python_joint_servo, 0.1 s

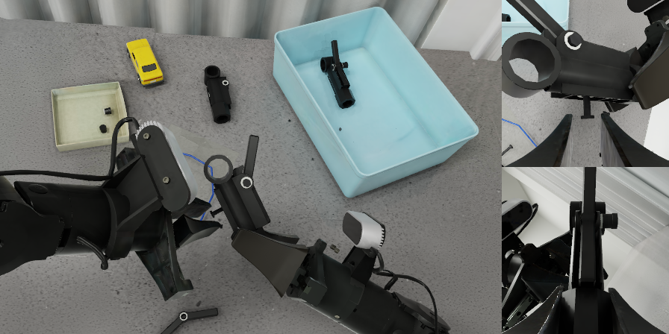R joints 23 59 -21 -44 -62 98, 189 -57 238, 41 88 25, 56 -3 -83, 30. L joints -47 72 -80 -22 54 28, 206 -2 252, 30 -70 -64, -92 -39 0, 17. Camera 0 -3 714, 50 -10 -86, -2 -99 11
right.servo_j([0.405, 1.038, -0.365, -0.770, -1.076, 1.703])
right.gripper.move(0.030)
left.servo_j([-0.814, 1.264, -1.388, -0.381, 0.939, 0.491])
left.gripper.move(0.017)

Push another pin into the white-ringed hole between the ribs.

right.servo_j([0.396, 1.041, -0.361, -0.765, -1.084, 1.700])
right.gripper.move(0.000)
left.servo_j([-0.803, 1.260, -1.387, -0.382, 0.953, 0.494])
